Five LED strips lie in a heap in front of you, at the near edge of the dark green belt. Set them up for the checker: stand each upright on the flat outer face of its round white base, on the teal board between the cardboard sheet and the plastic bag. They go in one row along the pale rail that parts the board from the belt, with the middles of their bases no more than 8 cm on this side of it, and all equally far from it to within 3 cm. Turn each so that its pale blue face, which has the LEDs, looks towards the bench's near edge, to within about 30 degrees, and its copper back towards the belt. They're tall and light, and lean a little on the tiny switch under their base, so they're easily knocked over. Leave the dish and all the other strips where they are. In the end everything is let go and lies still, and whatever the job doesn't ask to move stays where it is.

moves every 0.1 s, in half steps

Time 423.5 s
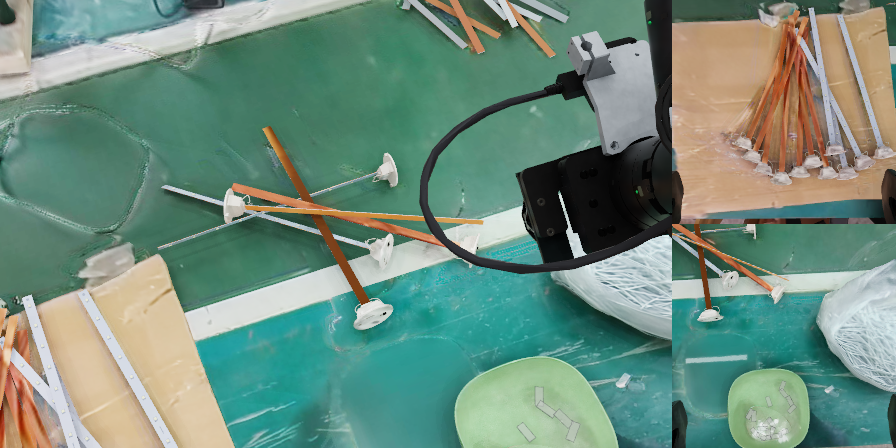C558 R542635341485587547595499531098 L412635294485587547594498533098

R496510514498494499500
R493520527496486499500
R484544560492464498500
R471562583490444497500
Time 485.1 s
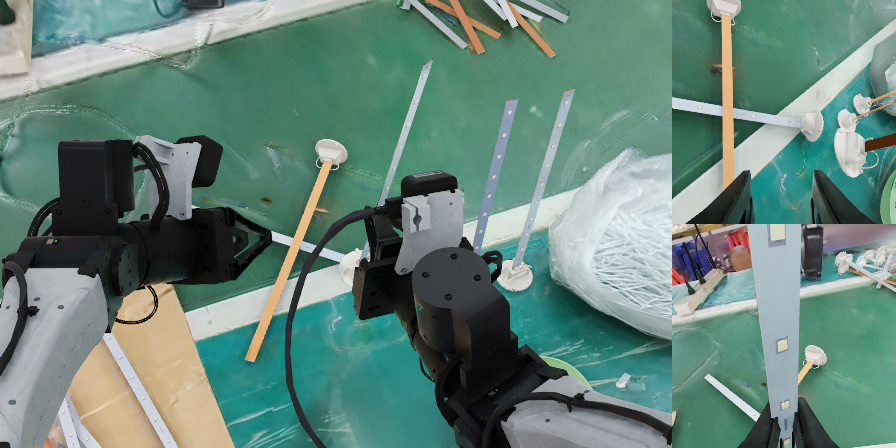C558 R504671362469522593595517528009 L473682362559564549580449469030

R605590502500566463492 L486636515483494553500
R582590495497548472492 L498616524491496535500
R557574489495530482492 L498582522495496519500
R539560486494518486492 L497558518497498512500
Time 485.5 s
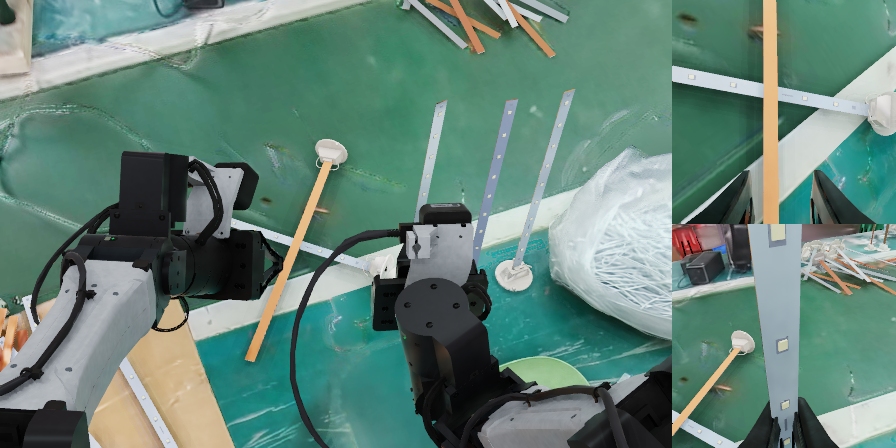C558 R512681363492523597600505507009 L474697365547575546588462472030

R528534487496510491492 L495536509498498508500
R522526487496506493492 L496526505
R520522487495506495492 L496526501
R518520486495504495492 L496526499
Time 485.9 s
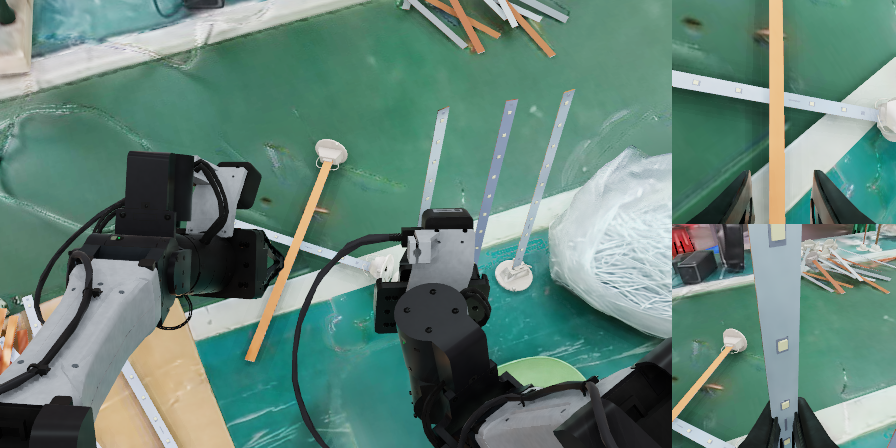C558 R513682363494522597600504505009 L474698366545576547589464473030

R518522486495504495492 L496526499
R518522486495504495492 L496526499
R518520488495504495492 L496526499
R518522488495504495492 L496524499
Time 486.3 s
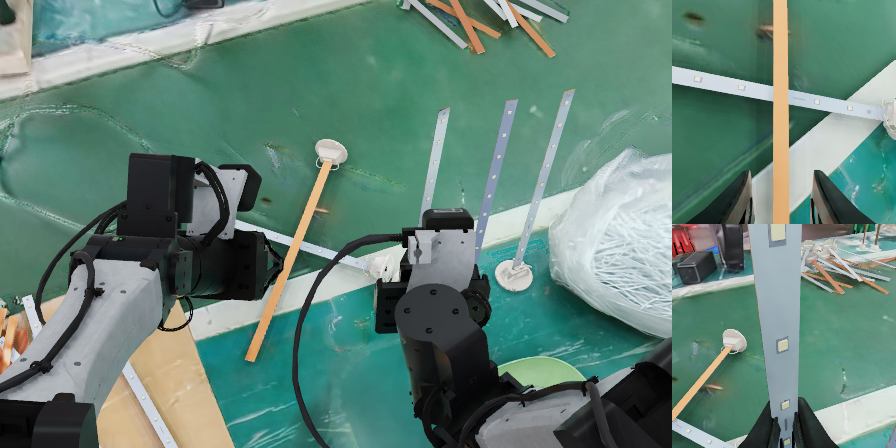C558 R513682363494522597600504505009 L473700366545576546589464473030

R518522488495504495492 L498516499
R518522486495504495492 L498506499
R518520486495504495492
R518520486495504495492
R518520488495504495492
R520524487495508496492 L503506503
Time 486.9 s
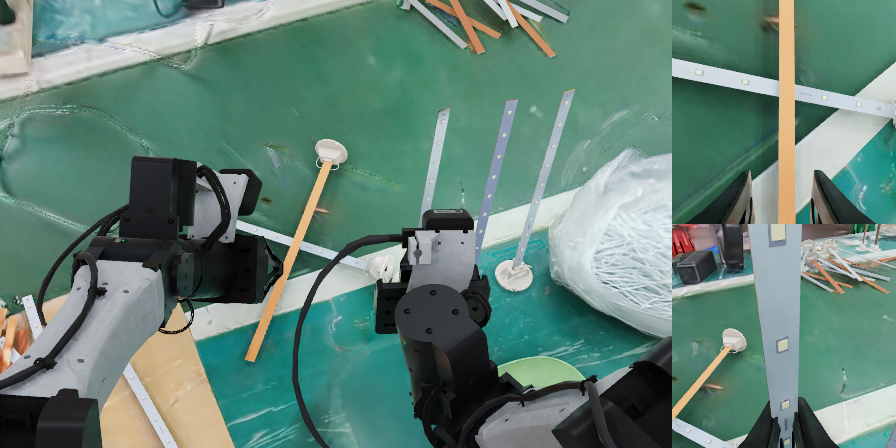C558 R513683363495522597600504505009 L473701366544577546589464474030

R523528485494514500492 L509512506
R526542482492518500492 L519530515
R530552481490520499492 L530544521498502501500
R531550484490518497492 L528546520
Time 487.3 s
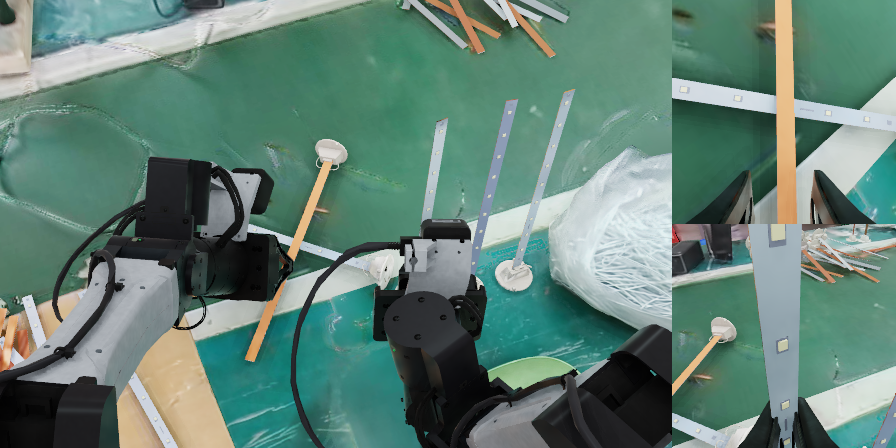C558 R514687362500525597600503500009 L476706369545577546589465472030

R529544485492516498492 L523538515
R525532486496512501492 L513522512
R522528487496510501492 L508512510
R512516493498506501492 L504504507
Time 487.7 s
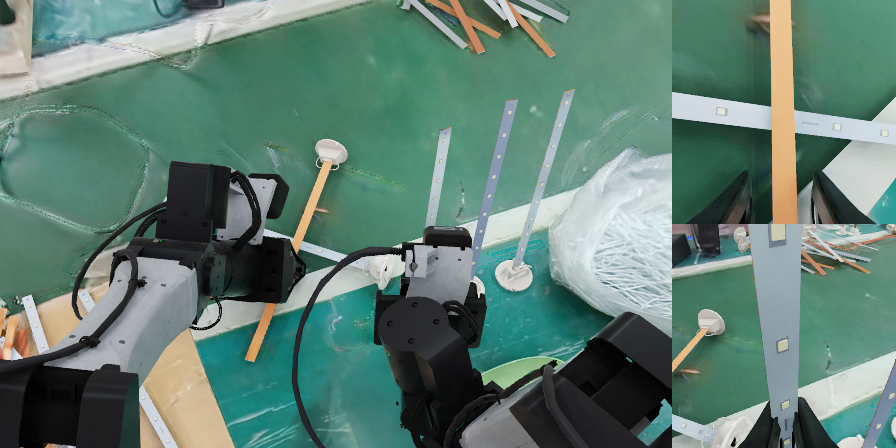C558 R515690362503526597600503496009 L479710370544577545589465471030

R504506499500502500492 L503502503
R502506499
R505506497
R505506497
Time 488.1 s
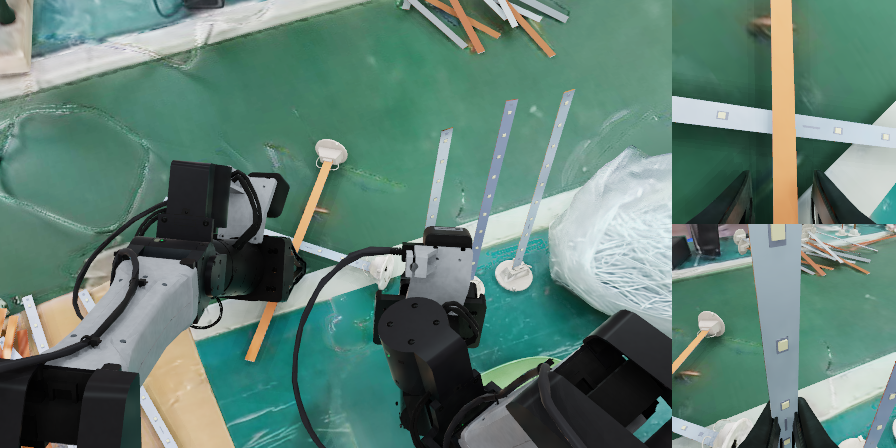C558 R515690362503525597600503496009 L479710371544577545589465472030

R505506497
R505506497
R505506497
R505506497
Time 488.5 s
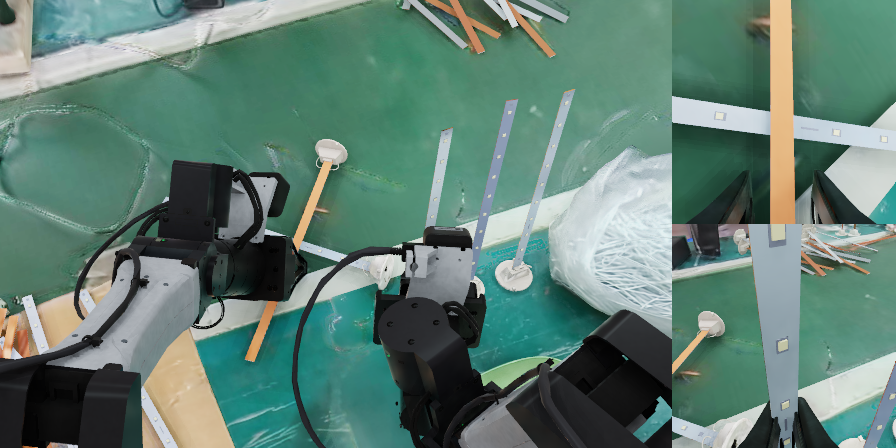C558 R515690362503525597600503496009 L479710371544577545589465473030

R505506497
R505506497
R505506497
R505506497
R505506497
R505506497
R505506497498502499536 L500500500500500500470
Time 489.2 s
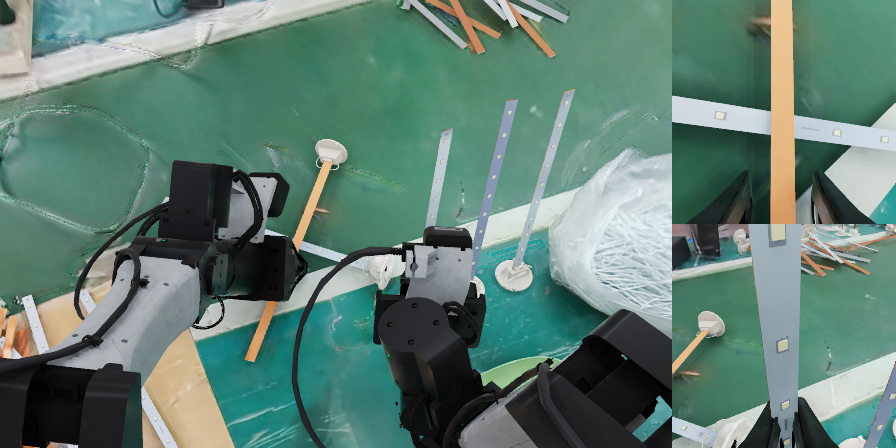C558 R515690362503525597600503496014 L479710371544577545589465473020

R505506497498502499536 L500500500500500500470
R503504497498502499524 L500502500500500500490
R503502497 L500500500500500500492
R503502497 L500502500500500500492
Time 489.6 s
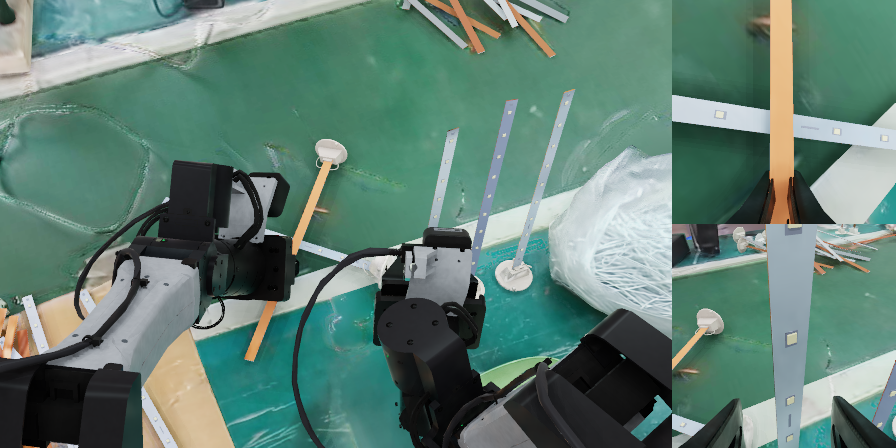C558 R515690362503525597600503496044 L479710371544577545589465473009

R505500497 L500500500500500500492
R505500497 L500478500
R504500499 L500456500502500501492
R501490488502500501500 L504420493498496493492
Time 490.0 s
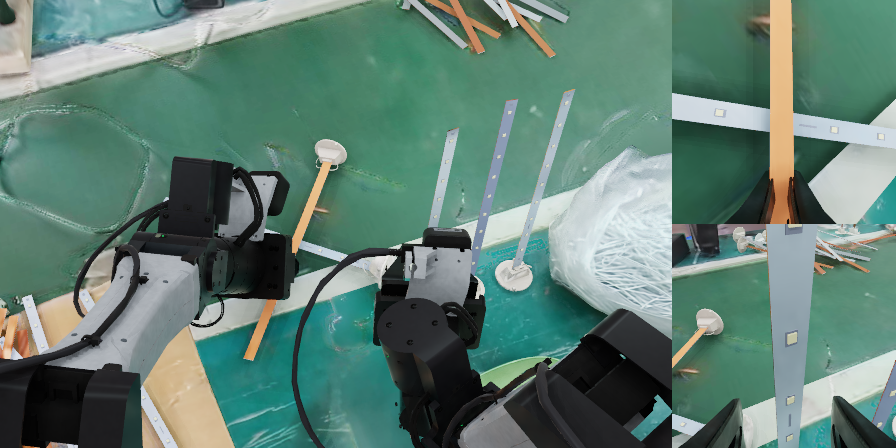C558 R515690362503525597600503496044 L479709370544579544590464474009

R498478477503500503500 L508384486493492488492
R496472445504496501500 L512376472480476474492
R500464417504494501500 L517376467473464462492
R495464420506476500500 L523384463465456453492
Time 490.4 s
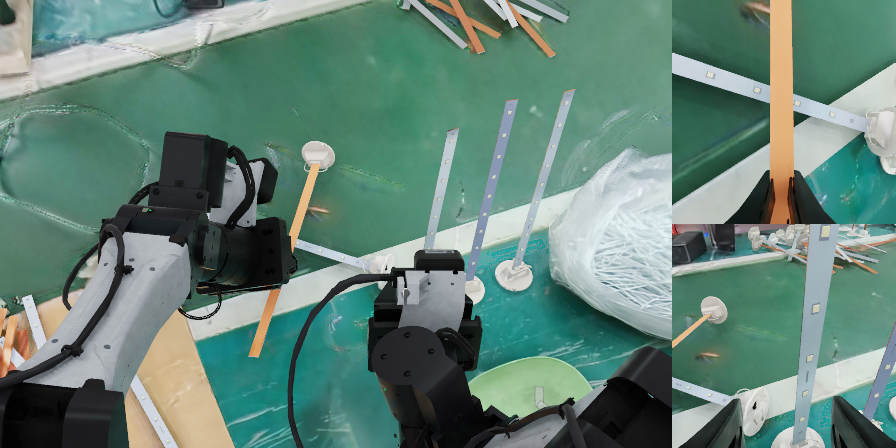C558 R513687354498525597600502502044 L480700365546581536588454492009

R488464437511458497500 L524394457459452452492
R479470455515442492508 L520388456456448449492
R464474463517430482508 L514376456457446447492
R465470468522424479511 L517368455455446446492
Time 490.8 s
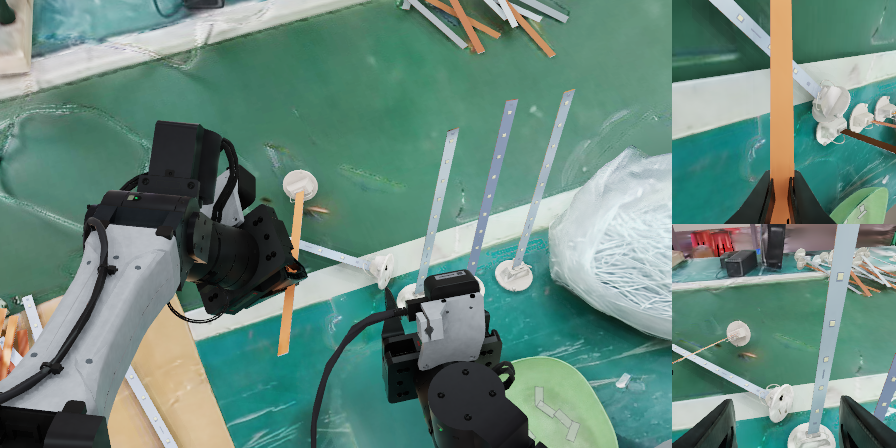C558 R511681347475517595597500525053 L483691357554580527574440529009

R462464465527418478508 L515368452454446448492
R454458463529414477512 L511374451450448449492
R445456458531408477508 L510384447447450450492
R440458446531404479508 L510390447445450452492
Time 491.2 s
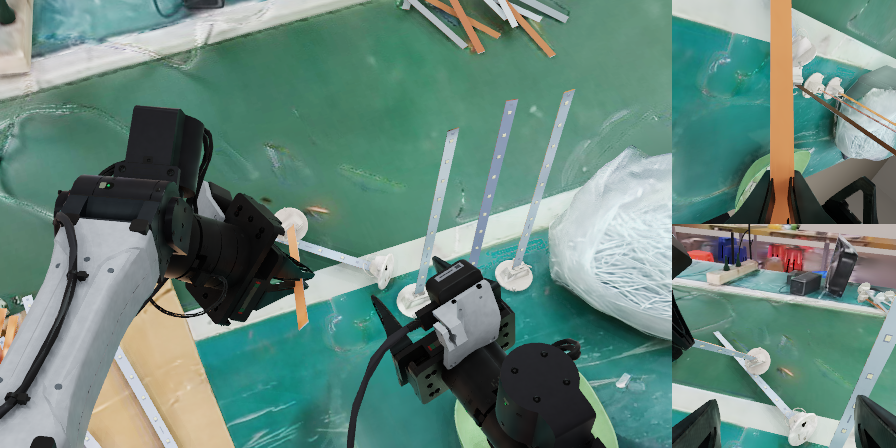C558 R508676346444510582582488557067 L485679348564574520549440563009

R434460436528400481500 L513392445442452453492
R407458447528404487500 L512392447442454455492
R386454461531412492500 L514392450444456456492
R393474483522438496500 L509402459454462463492
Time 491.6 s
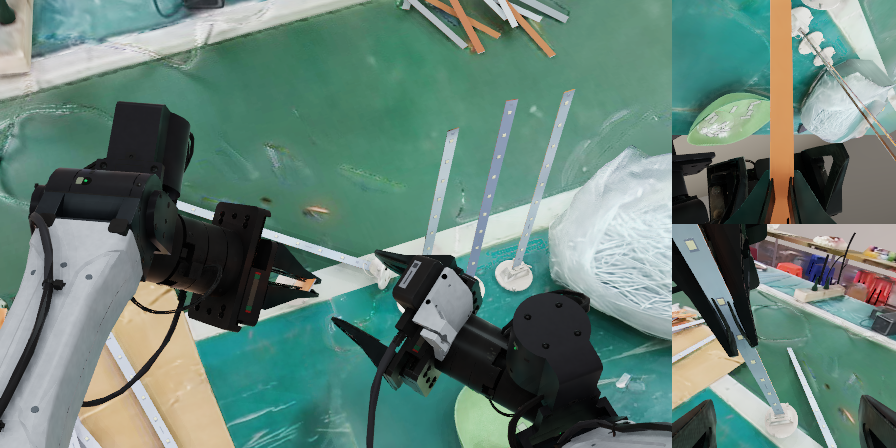C558 R495672342416507554551477583070 L488669341572568513523459588009

R407486493513460497500 L506412464463470469492
R434490499509478498500 L502430476479480478492
R458490503508490500500 L498444485492488483492
R479490502506496500500 L495454486497494487492
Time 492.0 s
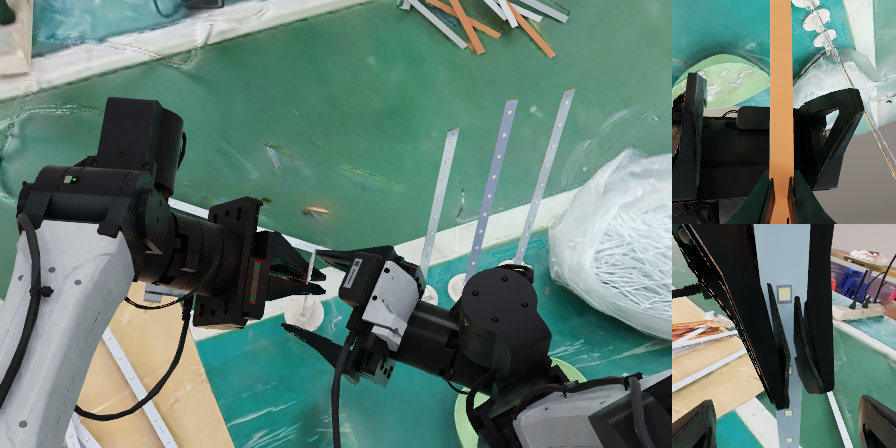C558 R485672342410507542539474588070 L489664338576564512511470595009

R491490502 L494458486501496490492
R497488503 L493458488502498492492
R499488504 L493460488504498493492
R499488504 L492460490506498493492
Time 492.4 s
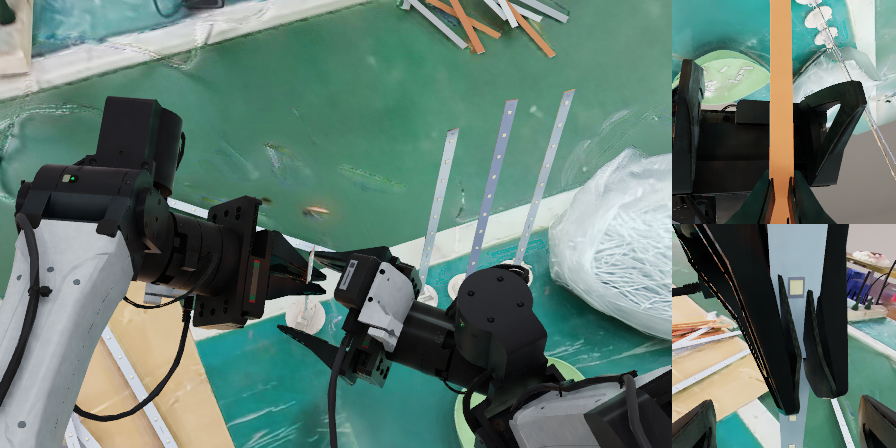C558 R484672342409507542539474588070 L489664338576563511510471595009

R497488503 L492462490504498493492
R499488504 L492462490504498493492
R499488504 L492462490504498493492
R497488503 L492462490506498493492
R497488503 L492462490506498493492
R499488504 L492462490504498493492
R499488504 L492462490504498493492
R499490504 L492462490504498493492
R499488504 L492462490506498493492
R499488504 L492462490506498493492
R499488504 L494466490504498493492
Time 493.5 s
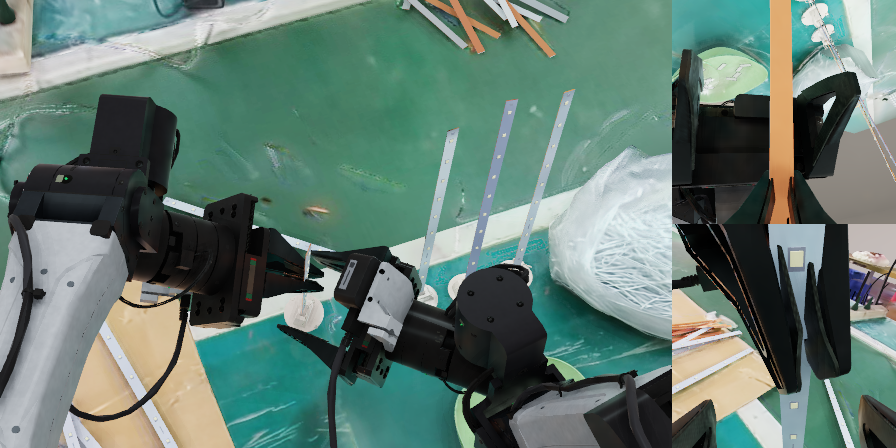C558 R484672342410507542539474588070 L489662338577563512509470595009

R499488504 L496474491504500495492
R499488504 L496478491
R499490502 L496478491
R500490500 L496478491
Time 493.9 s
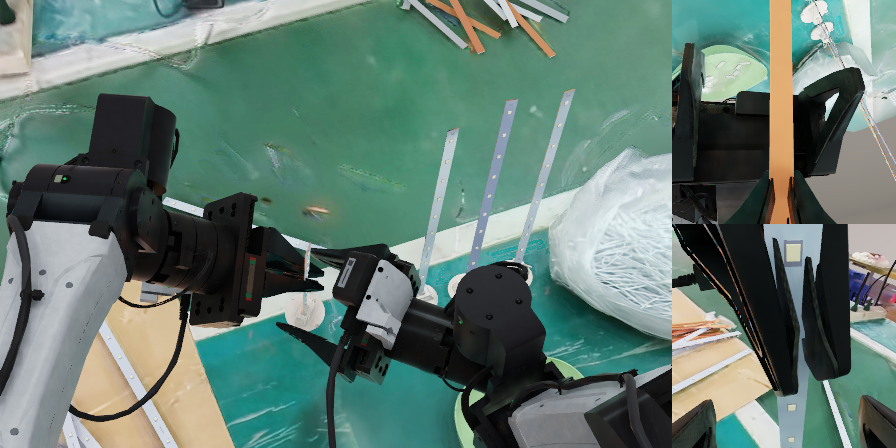C558 R484672342410507542539473588070 L489662338577562512509470595009

R500492500 L496478491
R500492500 L496478491
R500492500 L496478491
R500492500 L496478491
R500492500 L496480493
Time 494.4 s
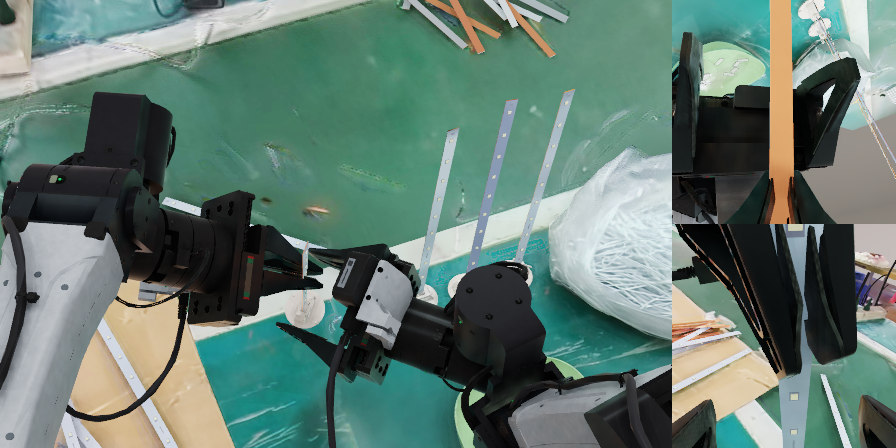C558 R484672342410507542539473588070 L489660338578562514509468594009

R500492500 L497488495
R500492500 L499498496
R500492500
R500494500 L499504498
R500494500 L499502498
R500494500 L501504498
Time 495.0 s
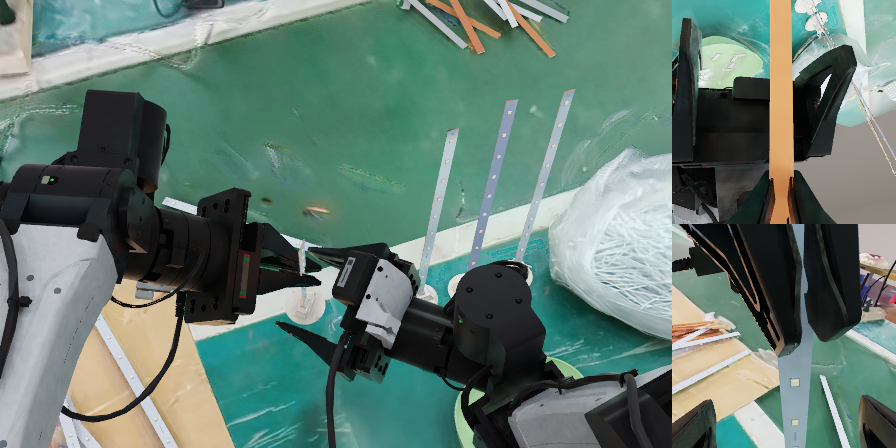C558 R484672342410507542539473588070 L489659337578561514509467594009

R500494500 L501502498
R501496498
R501496498 L499504498
R501496498 L501504498
R501496498
R501496498 L499504498
L499504496
L499504498
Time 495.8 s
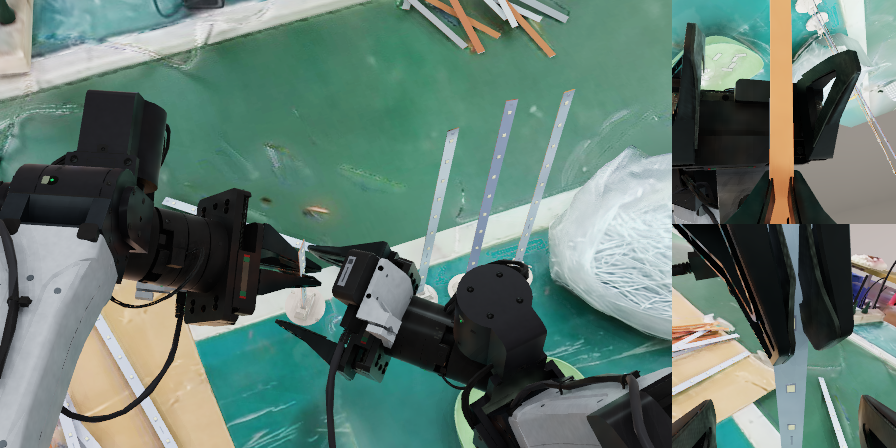C558 R484671342410506542539472588070 L489659337578561514509468594009

L499504498
L499504498
L501504498
R500502500500500500460 L501504498
R500502500500500500460 L499504498
R500502500500500500460 L499504498
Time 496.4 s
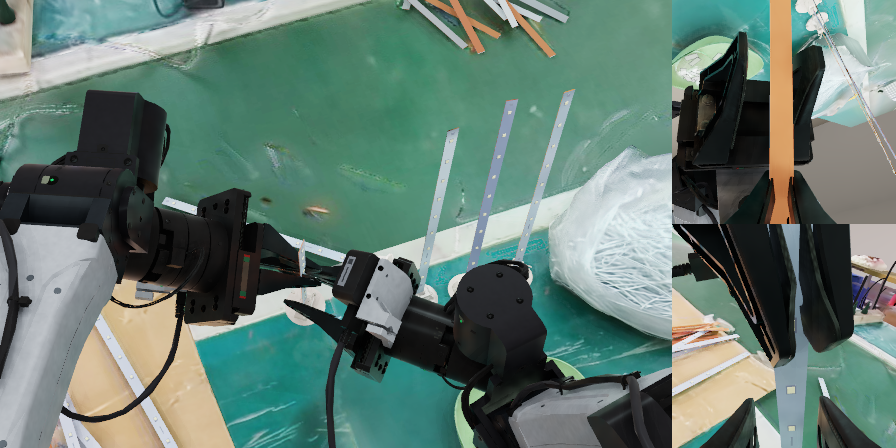C558 R484671342410506542539472588025 L489659337578561514509468594009

R500502500500500500469 L501504498
R500502500500500500481
R501502498500498500492
R501502498500498500492
R501502498500498500492
L501504498498500499516
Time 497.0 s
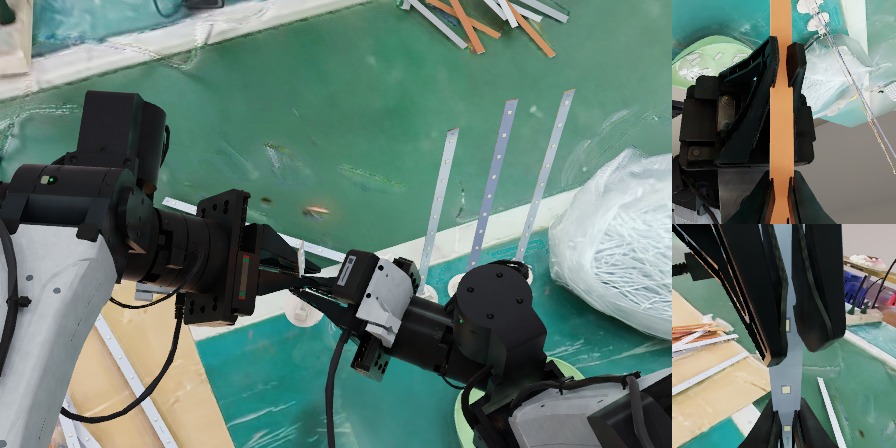C558 R484671343410506543539472587009 L489659337578561514509468594010

L501502498498500499516
L501502498498500499512
hold
hold
R501504498 L500504500
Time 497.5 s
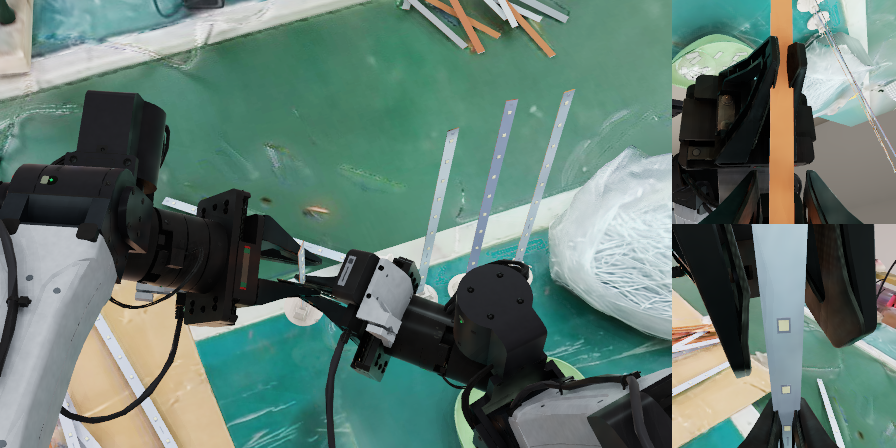C558 R484670343410505542539472587009 L489659337578561513509468594023

R499504498 L492496500500500500520
R499504498 L484488500501500502520
R508508500490510499492 L450486509502502507510
R518512503484520500492 L421484522505502514500
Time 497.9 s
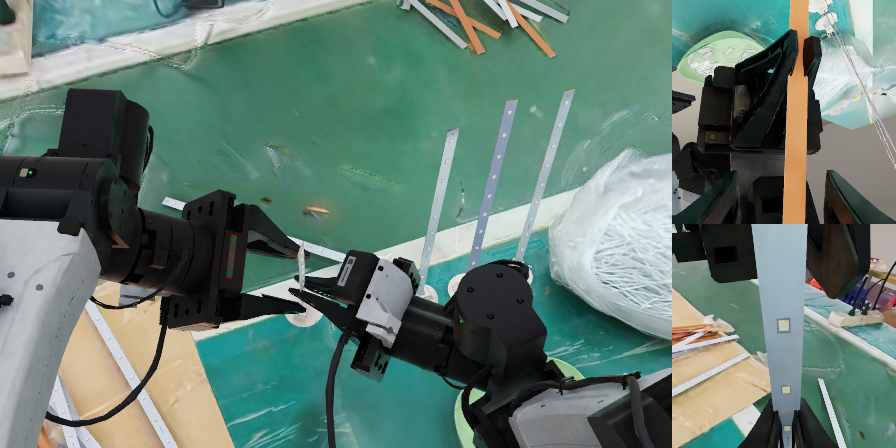C558 R484671342410506543540472587009 L484655335578562512508471595043

R531510515472540503492 L437542564515506527500
R540506528467558506492 L468610595520512541500
R553504541464572509492 L489654609519512553495
R565506551464582509492 L497660611519508559495
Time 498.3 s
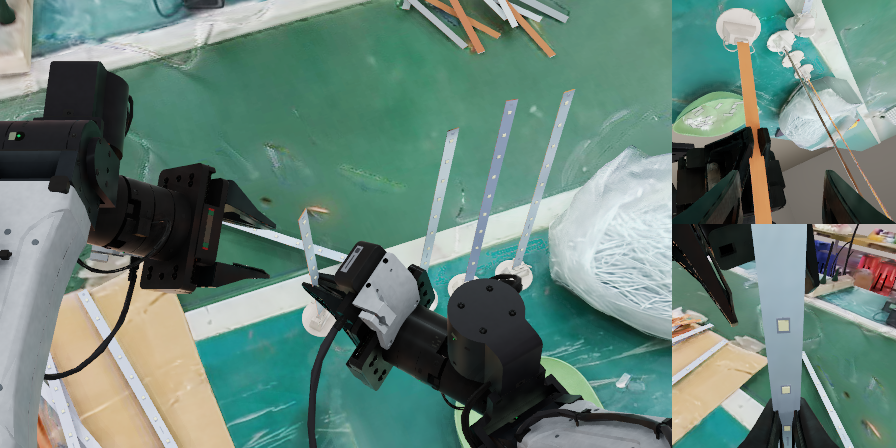C558 R488672345422515561559484579009 L478666348567572517516463592040

R570502556466586511492 L498648605522506562490
R569490560469588514492 L495640602524504565493
R568490562474586518492 L496638596520498562495
R566484564484582521492 L497640593518494557500
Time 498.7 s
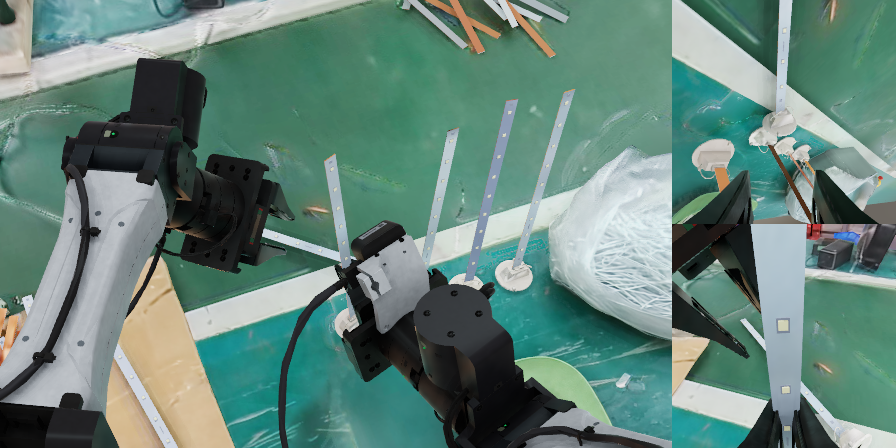C558 R495675351449527582584496554009 L479684364547584527528457585031

R553506548491562518492 L502626567509494542500
R537534531494542513492 L504610547504494530500
R524542517496526507492 L502580532501494519500
R518544503493516502492 L502560523500496515500
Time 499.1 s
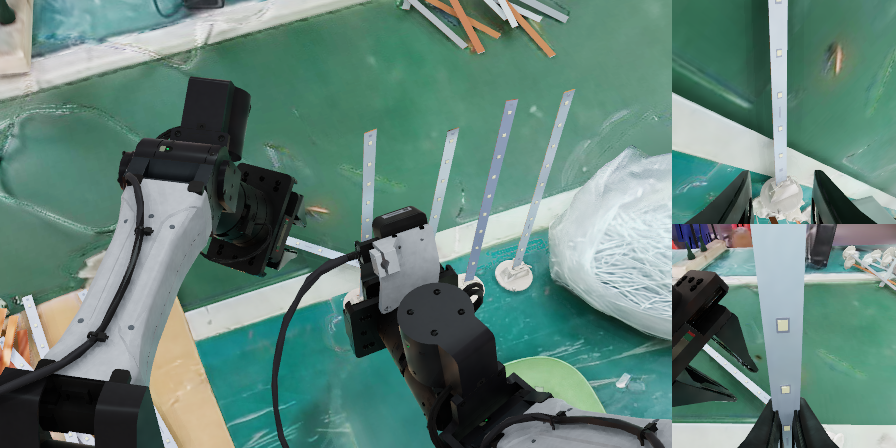C558 R500677356463524590593502537009 L480697370537588530533457584031

R516534496492512500492 L502544517499496510500
R512526495494508500492 L505536514499498510500
R511520497496508501492 L505534512500498508500
R511520497494506500492 L506534510500498508500
